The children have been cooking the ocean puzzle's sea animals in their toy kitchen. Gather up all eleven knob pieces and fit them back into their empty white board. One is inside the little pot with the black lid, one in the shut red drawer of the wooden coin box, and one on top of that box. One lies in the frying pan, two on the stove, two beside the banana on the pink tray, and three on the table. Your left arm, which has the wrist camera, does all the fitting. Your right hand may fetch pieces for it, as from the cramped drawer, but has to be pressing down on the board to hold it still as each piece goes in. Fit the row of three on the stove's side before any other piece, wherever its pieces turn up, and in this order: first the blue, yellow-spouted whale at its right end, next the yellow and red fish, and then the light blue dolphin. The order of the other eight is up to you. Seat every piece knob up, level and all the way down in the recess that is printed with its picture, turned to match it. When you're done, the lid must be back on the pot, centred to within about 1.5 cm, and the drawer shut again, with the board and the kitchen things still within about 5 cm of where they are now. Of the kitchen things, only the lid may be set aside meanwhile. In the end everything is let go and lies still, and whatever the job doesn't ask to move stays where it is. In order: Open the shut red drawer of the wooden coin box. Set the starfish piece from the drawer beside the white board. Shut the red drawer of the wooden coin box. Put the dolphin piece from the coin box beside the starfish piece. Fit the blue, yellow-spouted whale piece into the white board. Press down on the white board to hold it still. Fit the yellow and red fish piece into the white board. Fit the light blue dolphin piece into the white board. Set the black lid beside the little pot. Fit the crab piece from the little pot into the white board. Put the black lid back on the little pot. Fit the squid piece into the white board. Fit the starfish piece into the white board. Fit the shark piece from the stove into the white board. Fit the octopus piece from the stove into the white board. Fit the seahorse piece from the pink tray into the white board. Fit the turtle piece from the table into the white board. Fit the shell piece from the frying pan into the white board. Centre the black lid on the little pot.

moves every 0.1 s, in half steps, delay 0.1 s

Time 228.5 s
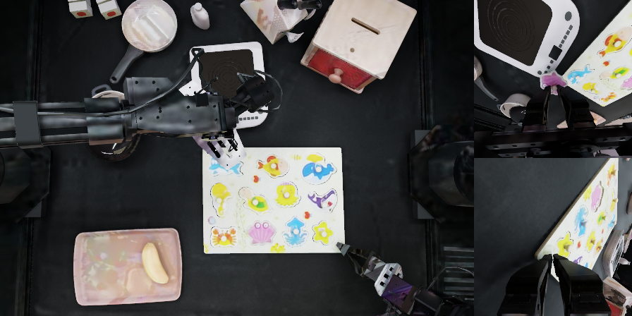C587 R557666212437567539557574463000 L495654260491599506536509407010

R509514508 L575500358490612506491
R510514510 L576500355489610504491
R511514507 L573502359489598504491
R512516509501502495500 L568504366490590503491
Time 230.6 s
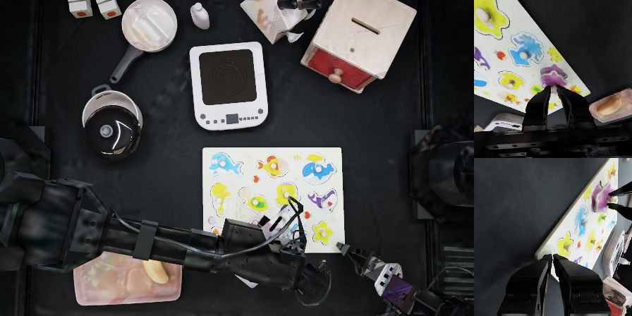C587 R557666212437567539557574463000 L516664220491599506437498423010

R511516507 L503490501
R511516507 L501494502
R509516508
R510516510
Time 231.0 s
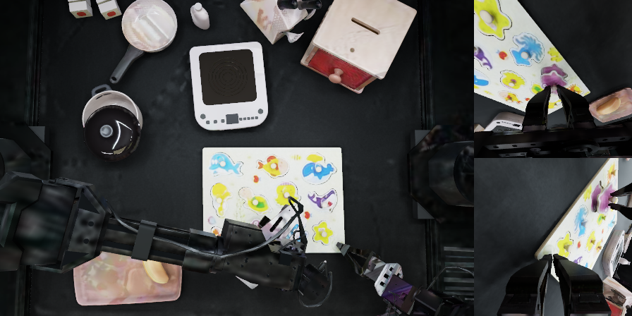C587 R557666212437567539557574463000 L516663220491599505437499423010

R509514508
R509514508
R511516507
R511516507 L500504500
R511516507 L500510496
R510516510 L501510495
R509516508 L502512492
R511516507 L502514492
R511516507 L502516492
R511516507 L501516495
R509516508 L499516494
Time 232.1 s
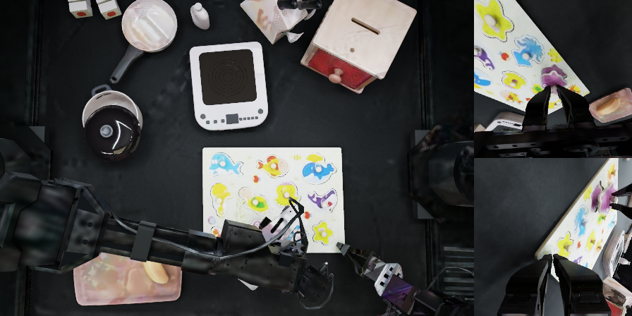C587 R557666212437567539557574463000 L516662219493600505436499423010

R510516510 L499518494
R511514507 L499518494
R511514507 L500516496
R511514507 L499510498
R509516508 L500506500
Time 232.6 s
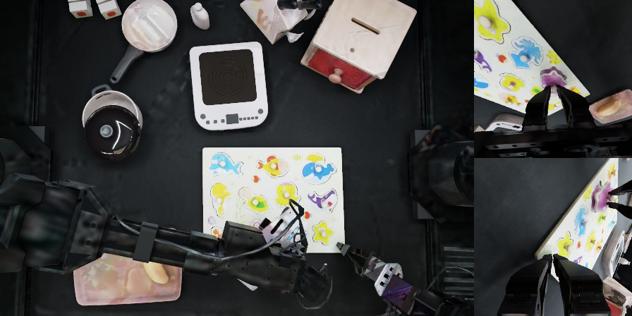C587 R557666212437567539557574463000 L516664219492600505436499423010

R509516508
R509514508
R511516507
R511514507
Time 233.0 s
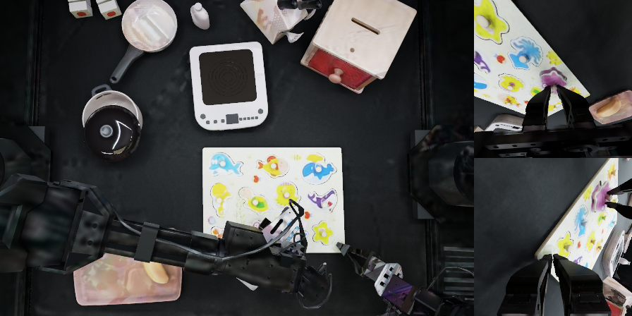C587 R557666212437567539557574463000 L516665219492600505436499423010

R511514507 L502500499
R509514508 L503506498502500499491
R509516508 L502508496
R511516507 L503506498
R511514507 L502504496
R511514507 L503502498
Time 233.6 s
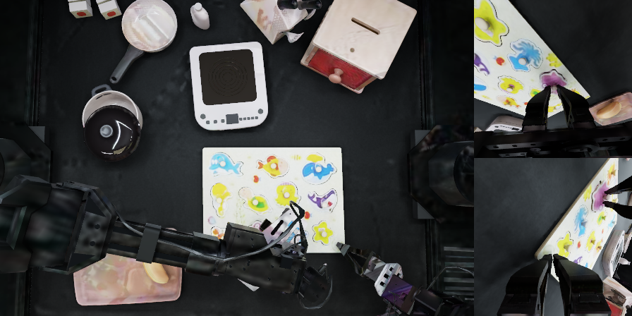C587 R557666212437567539557574463000 L517666218492600505437499423010

R509514508 L503502498
R509516508 L503502498
R511516507 L500504500497502495491
R509514508 L497506499491502489491
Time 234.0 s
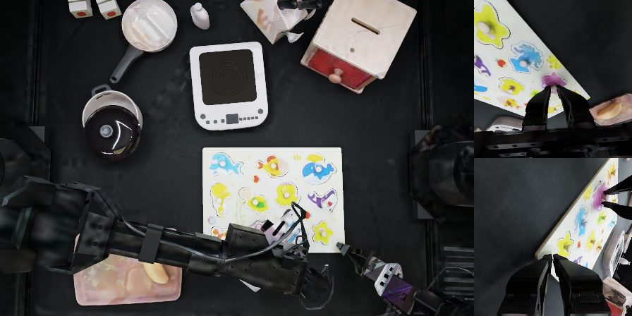C587 R557666212437567539557574463000 L517666218493600505437499423010

R511516507 L497508502488502484491
R511516507 L494510501486502483491
R511516507 L497510502485502481491
R509516508 L495512503485502481491
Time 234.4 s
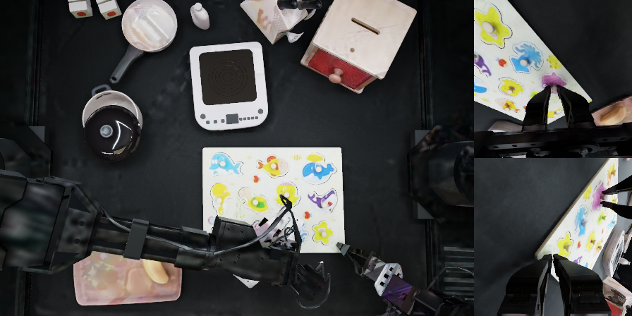C587 R557666212437567539557574463000 L517667218502600498436500423010

R509516508 L495510503486500483491
R509514508 L495510503487500485491
R510516506 L495508503491500489491
R509516508 L495506503497500495491
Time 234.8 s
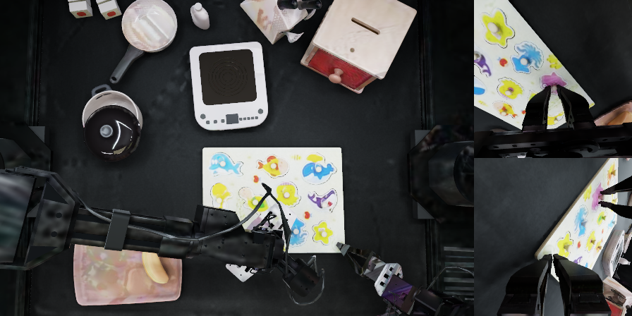C587 R557666212437567539557574463000 L517668218512599491436501423010

R510514506 L495504503
R509514508 L495504503
R511514507 L494506501
R511514507 L497504502
R511514507 L495504503
R509514508 L495504503
R509514508 L495504503
R511514507 L495504503
R511510507 L495502503498502501534
R511508507 L495502503498502501534
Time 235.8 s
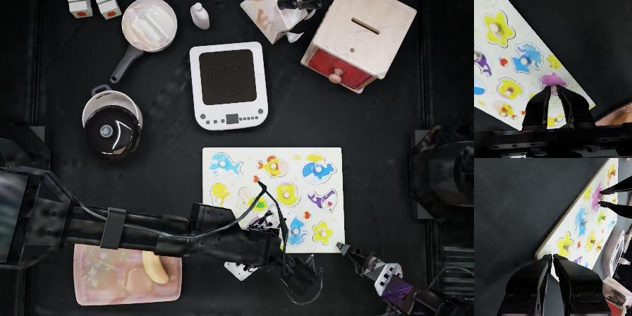C587 R557666212437567539557574464000 L517668218513599490436501423026

R509504508 L495492503500502500526
R509500508 L495478503501500502507
R510486506 L504458514500504500500
R509474504 L511440524499510498500
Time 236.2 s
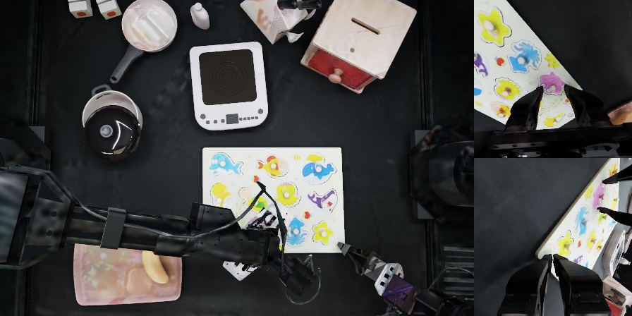C587 R558666213439569539558573464000 L515668218510599491435499424042

R517446497 L533426553500520496500
R525424488 L547422581500526496500
R531422478 L557428603498532497500
R533432477 L558440612497534499500
